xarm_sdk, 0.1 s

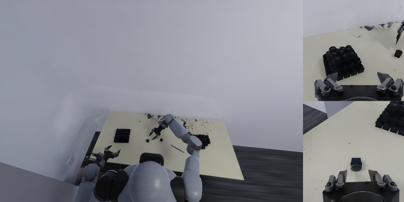R 478 21 44, -40 58 -71, 82 57 1, 52. L 300 319 163, 78 -24 -57, -30 -96 0, 90. Camera -71 4 1266, 65 4 -76, 9 -99 3
right.set_servo_cartesian([478.2, 21.5, 44.4, 179.5, -44.9, 125.4])
right.set_gripper_position(488)
left.set_servo_cartesian([300.0, 318.9, 163.3, 179.6, -55.0, -16.8])
left.set_gripper_position(850)

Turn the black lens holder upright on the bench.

right.set_servo_cartesian([470.2, 29.1, 34.5, 180.2, -45.0, 124.4])
right.set_gripper_position(469)
